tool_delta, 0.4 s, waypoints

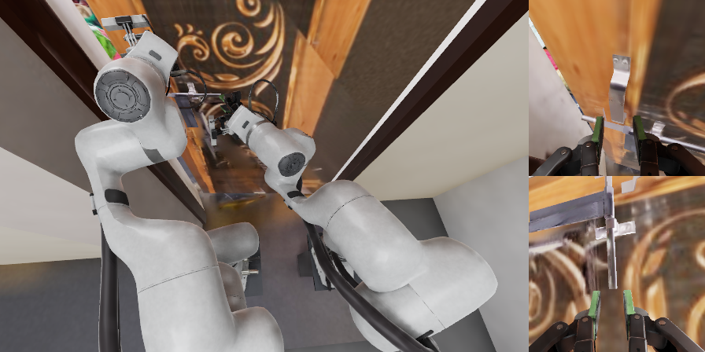R -104 540 502, -55 28 79, 0 -94 34, 30. L -276 429 500, -26 55 79, 95 0 31, 37. Camera 1610, 4 91 42, 100 -4 0

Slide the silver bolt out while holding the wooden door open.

R503502504500501499501 L503500500501500500501
